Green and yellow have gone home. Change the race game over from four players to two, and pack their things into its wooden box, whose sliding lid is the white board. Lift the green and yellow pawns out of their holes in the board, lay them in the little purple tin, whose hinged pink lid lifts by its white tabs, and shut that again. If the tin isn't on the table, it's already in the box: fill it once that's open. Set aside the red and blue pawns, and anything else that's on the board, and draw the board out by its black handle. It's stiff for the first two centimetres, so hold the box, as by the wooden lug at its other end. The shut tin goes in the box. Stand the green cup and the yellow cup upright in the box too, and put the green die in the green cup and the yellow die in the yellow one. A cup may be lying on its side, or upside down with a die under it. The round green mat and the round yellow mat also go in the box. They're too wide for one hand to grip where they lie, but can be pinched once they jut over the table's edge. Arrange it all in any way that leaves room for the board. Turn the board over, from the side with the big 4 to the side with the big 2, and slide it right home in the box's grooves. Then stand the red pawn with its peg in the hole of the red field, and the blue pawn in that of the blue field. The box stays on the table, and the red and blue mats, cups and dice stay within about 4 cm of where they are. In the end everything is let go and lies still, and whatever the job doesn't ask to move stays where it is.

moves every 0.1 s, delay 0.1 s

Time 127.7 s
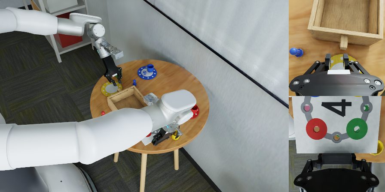C548 R523709378489598517416500446050e475611321 L473712461535583458574502567022e378629466

L499502528503484504500
L500502529503484503500
L498502527503485503500
L499501516502491502500
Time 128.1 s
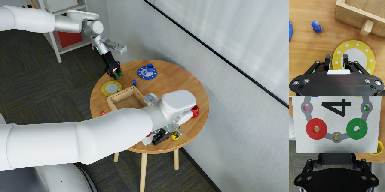C548 R523709378489598517416500446050e475611321 L472713473538588472556502583022e375629468

L499501512501492501500
L500502514501491501500
L499502514501492501500
L499502512501493501500
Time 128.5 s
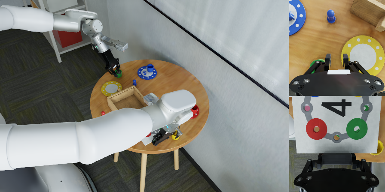C548 R523709378489598517416500446050e475611321 L472714479539589479546501589022e374629468

L499501507501495501500
L499501506501496501500
L500500506500496500500
L500501506500496500500
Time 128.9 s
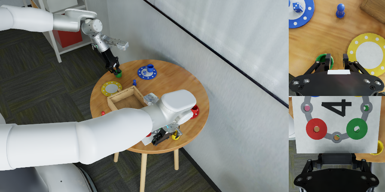C548 R523709378489598517416500446050e475611321 L471715483539590483539500592022e373629468

L500501507501495500500
L499501508501495501500
L500501504
hold
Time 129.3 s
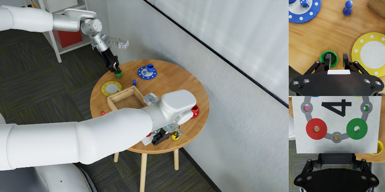C548 R523709378489598517416500446050e475611321 L471715486539591487534499594022e373629468

hold
hold
hold
L501504500
L501507500
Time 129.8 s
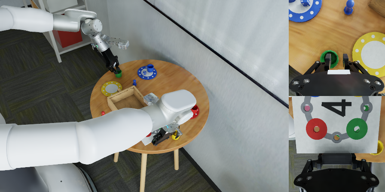C548 R523709378489598517416500446050e475611321 L471716486539591487534499594022e373629468

L500509500499499499500
L499507500
L498507500
L500507499
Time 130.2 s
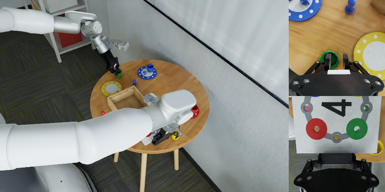C548 R523709378489598517416500446050e475611321 L471718486540591486533500594022e374630467

L500509499
L499508500
L499505500500500501478
L499502500500500501478
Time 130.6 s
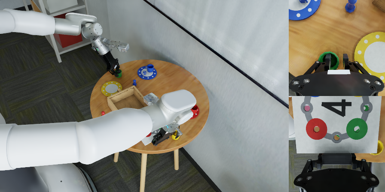C548 R523709378489598517416500446050e475611321 L471721486540590486533500594017e375631466

L499501500500500500489
hold
hold
hold
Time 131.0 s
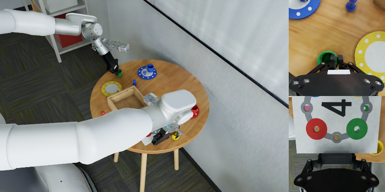C548 R523709378489598517416500446050e475611321 L471721486540591486533500595005e375631466

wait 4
L500490500
L500481500
L509473486
L516470471500502499496
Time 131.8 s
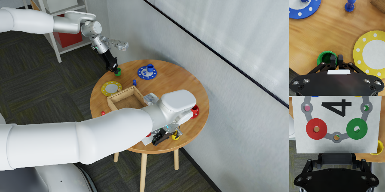C548 R523709378489598517416500446050e475611321 L470717485539591487532500595005e373630468

L519474464500503499496
L517478469
L515482471
L516482469500502499496
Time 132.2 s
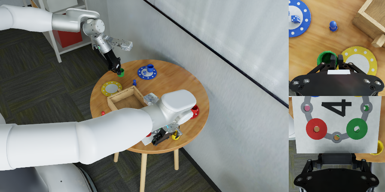C548 R523709378489598517416500446050e475611321 L476708473539591486533500594005e373628469

L516481469
L516481470499502499496
L516485469499503499496
L516489468500503499496
